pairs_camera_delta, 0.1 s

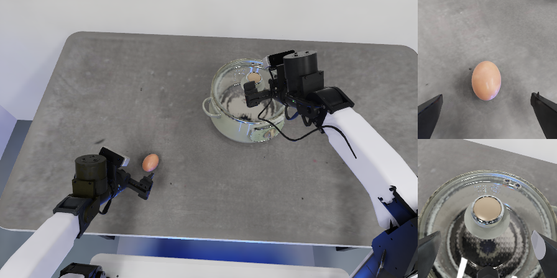R 144 -141 718, -27 -32 91, 94 -28 19, 88. L -197 83 765, 34 -23 91, 88 42 -22, 88. Camera 795, 1 -46 -89

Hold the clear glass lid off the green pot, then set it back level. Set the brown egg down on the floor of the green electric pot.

R: position x=-2 y=-5 z=+7 rotation rx=-0.8 ry=+1.1 rz=-0.5 | L: position x=+1 y=-2 z=+2 rotation rx=+0.3 ry=+0.1 rz=+0.5
